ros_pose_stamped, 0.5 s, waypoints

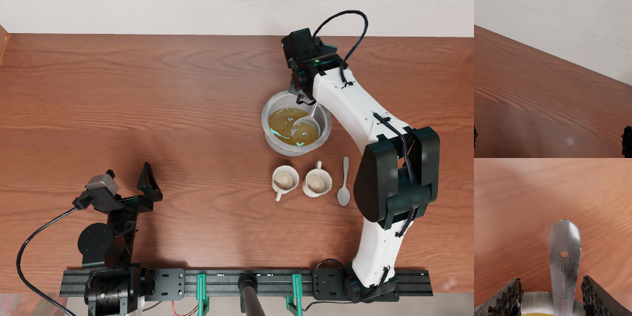R 495 -183 122, 46 -38 -81, -39 -90 20, 42. L 242 270 171, 99 3 -15, 9 -94 34, 95. Camera 65 35 785, 32 -1 -95, 0 -100 1
right_pose: {position: {x: 0.4952, y: -0.1825, z: 0.1216}, orientation: {x: 0.936, y: -0.162, z: 0.271, w: 0.154}}
right_gripper: {position: 0.0417}
left_pose: {position: {x: 0.2417, y: 0.2696, z: 0.1708}, orientation: {x: 0.745, y: 0.146, z: 0.643, w: 0.103}}
left_gripper: {position: 0.0950}

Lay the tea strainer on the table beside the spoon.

right_pose: {position: {x: 0.5057, y: -0.1955, z: 0.1126}, orientation: {x: 0.933, y: -0.177, z: 0.272, w: 0.158}}
right_gripper: {position: 0.0419}
left_pose: {position: {x: 0.2417, y: 0.2696, z: 0.1710}, orientation: {x: 0.744, y: 0.145, z: 0.644, w: 0.102}}
